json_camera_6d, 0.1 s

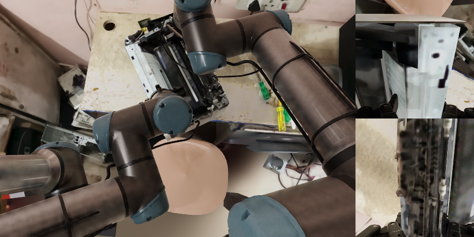R 20 -257 799, -4 -3 100, -90 43 -2, 58. L -60 -65 774, -18 -19 97, -91 41 -8, 62. Camera 893, -2 -21 -98
{"right": {"position": [0.020, -0.257, 0.799], "rotation": [0.425, 0.904, 0.039, -0.905, 0.426, -0.024], "gripper": 0.058}, "left": {"position": [-0.060, -0.065, 0.774], "rotation": [0.375, 0.893, 0.247, -0.910, 0.406, -0.084], "gripper": 0.062}}

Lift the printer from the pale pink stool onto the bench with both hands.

{"right": {"position": [0.019, -0.256, 0.807], "rotation": [0.427, 0.904, 0.039, -0.904, 0.428, -0.025], "gripper": 0.018}, "left": {"position": [-0.060, -0.066, 0.779], "rotation": [0.379, 0.892, 0.248, -0.909, 0.409, -0.083], "gripper": 0.021}}
